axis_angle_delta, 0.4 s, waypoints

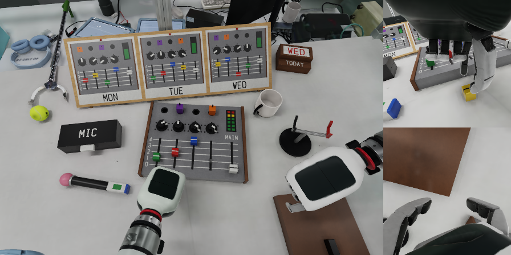R 208 -320 149, 0 0 -100, -26 97 0, 51, tips 30 98 209, 31 162 208, 11 102 144, -14 105 142, -31 108 141. L 280 43 53, 0 0 -100, 98 -21 0, 46, tips -31 93 213, -34 151 215, -14 98 148, 10 103 143, 26 109 141. Camera 157 -4 779, 46 -5 -89, -12 -99 0

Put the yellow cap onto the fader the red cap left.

right position: 0.0 0.0 0.0; rotation: -0.73 0.31 -0.61 0.1; gripper: 5.3; thumb: 0.0 0.0 0.0; index: 0.0 -0.1 0.0
left position: 0.0 0.1 -3.4; rotation: 0.94 0.05 0.35 0.2; gripper: 5.3; thumb: 0.0 0.0 0.0; index: 0.0 0.0 0.0; little: 0.0 0.0 0.0
